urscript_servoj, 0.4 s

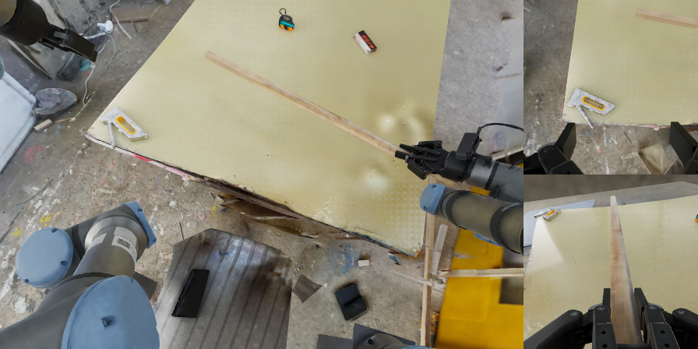R joints -93 -116 -123 -1 152 -54, 543 -328 296, 29 87 -40, 94 -34 -5, 25. L joints -46 -55 -111 -85 71 41, 376 458 539, 45 -3 -89, -2 -100 2, 88. Camera -4 -11 1025, 43 5 -90, 28 -96 8
servoj([-1.6273, -2.0191, -2.1449, -0.0099, 2.6579, -0.9371]) # right
rq_move(183) # right
servoj([-0.8035, -0.9540, -1.9454, -1.4750, 1.2340, 0.7170]) # left
rq_move(0) # left

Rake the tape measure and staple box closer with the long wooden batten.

servoj([-1.6488, -2.1349, -1.9795, 0.0805, 2.5890, -0.7776]) # right
rq_move(255) # right
